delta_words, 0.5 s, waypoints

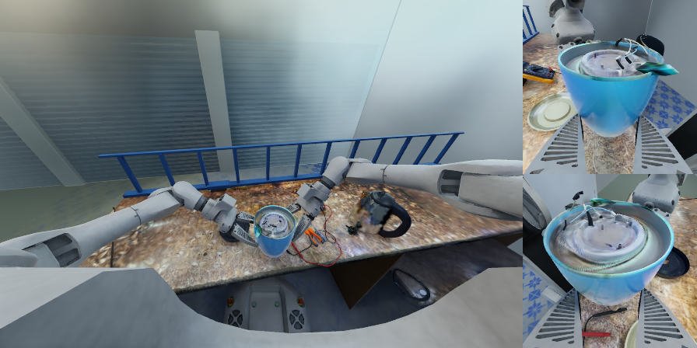R 102 528 392, -64 69 -33, -45 1 89, 99. L -16 530 375, 85 51 -14, -15 -1 -99, 93. Base. Camera 656, 0 54 84, 100 0 0

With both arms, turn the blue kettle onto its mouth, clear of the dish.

R left 5 up 5 tipleft 1 close 4 L right 5 up 7 away 3 tipright 1 close 3 B499517472
